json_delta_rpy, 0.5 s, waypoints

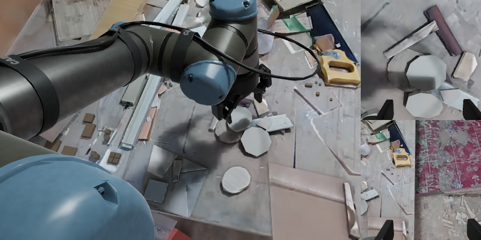R 372 -321 430, 47 2 -88, 1 -100 -2, 88. L 475 37 96, -2 -9 -100, 74 -67 5, 85. Camera 77 -2 767, 44 23 -86, 25 -96 -13

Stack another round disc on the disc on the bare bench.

{"left": {"position": {"x": 13.0, "y": 11.4, "z": -54.8}, "rotation": {"roll": -1.0, "pitch": -1.1, "yaw": 0.0}}}
